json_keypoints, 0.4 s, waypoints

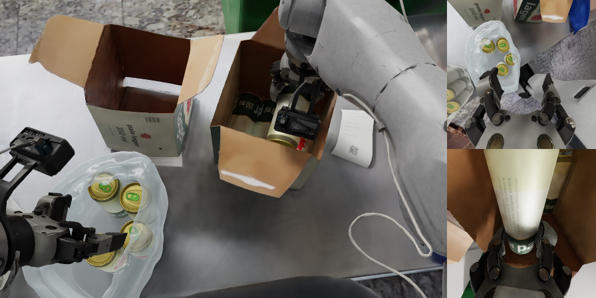R 543 -173 177, -2 -1 -100, 41 91 -2, 61. L 309 164 331, 24 -48 -84, -48 -81 33, 86. Camera 180 7 912, 35 -4 -94, -12 -99 0
{"right": {"points": [545.5, -171.3, 297.5, 526.6, -210.0, 178.3, 559.5, -135.8, 176.7]}, "left": {"points": [280.5, 221.8, 432.5, 283.7, 120.8, 348.9, 334.2, 206.9, 313.8]}}

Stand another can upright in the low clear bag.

{"right": {"points": [548.7, -165.3, 394.2, 537.9, -189.7, 274.4, 558.9, -142.3, 274.1]}, "left": {"points": [280.4, 221.8, 432.4, 283.7, 120.9, 348.8, 334.1, 206.7, 313.8]}}
